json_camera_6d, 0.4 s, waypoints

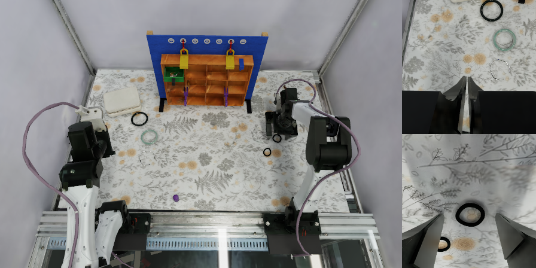R 330 10 1108, -1 27 96, 100 1 0, 73. L -319 27 857, -13 -41 90, 99 -12 9, 4. Camera 981, 0 -50 -87
{"right": {"position": [0.330, 0.010, 1.108], "rotation": [0.007, -0.964, 0.266, 1.000, 0.008, 0.003], "gripper": 0.073}, "left": {"position": [-0.319, 0.027, 0.857], "rotation": [-0.071, -0.903, -0.423, 0.989, -0.119, 0.090], "gripper": 0.004}}

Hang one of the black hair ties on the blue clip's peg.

{"right": {"position": [0.331, 0.010, 1.112], "rotation": [0.008, -0.964, 0.267, 1.000, 0.009, 0.003], "gripper": 0.073}, "left": {"position": [-0.319, 0.023, 0.854], "rotation": [-0.068, -0.896, -0.439, 0.989, -0.119, 0.089], "gripper": 0.003}}
